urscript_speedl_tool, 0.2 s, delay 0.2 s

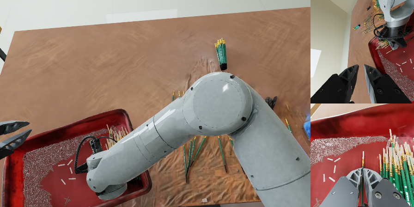R -205 723 199, -37 85 38, 89 21 40, 4. L -326 471 209, 46 56 69, 4 77 -64, 13. Camera 751, 0 86 51, 100 0 0

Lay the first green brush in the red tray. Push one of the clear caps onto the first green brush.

speedl(in_tool([-0.004, -0.001, 0.012, 0.00, 0.02, -0.02]), a=5) # right
rq_move(255) # right
speedl(in_tool([0.000, 0.000, 0.000, 0.00, 0.00, 0.00]), a=5) # left
rq_move(213) # left
